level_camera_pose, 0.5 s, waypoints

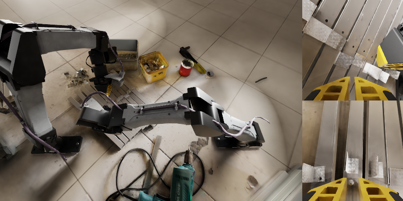R -237 523 200, -55 70 46, 61 -3 79, 11. L -210 490 295, 8 81 -58, -16 -56 -81, 3. Camera 559, 1 88 47, 100 -1 0
R441631300445570546561497579011 L447622324508581442484444419003

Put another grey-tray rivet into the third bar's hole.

R448613298435562544557501582011 L444613330525590464517459410006
